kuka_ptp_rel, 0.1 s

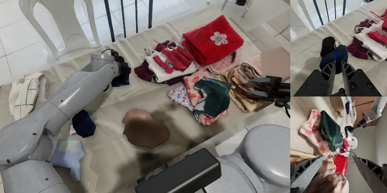R joints -18 27 -33 -75 -67 -48 -68, 180 -523 182, 72 54 -42, 35 25 91, 74. L joints 12 -71 5 -75 -108 40 31, 548 -54 128, 43 -31 -85, -56 -83 1, 12. Camera 103 31 824, 35 -18 -92, -45 -89 0

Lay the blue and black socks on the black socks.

L: PTP_REL {A1 0.29, A2 -3.62, A3 1.02, A4 6.33, A5 1.82, A6 -0.12, A7 -3.76}
L: GRIP(0.0)
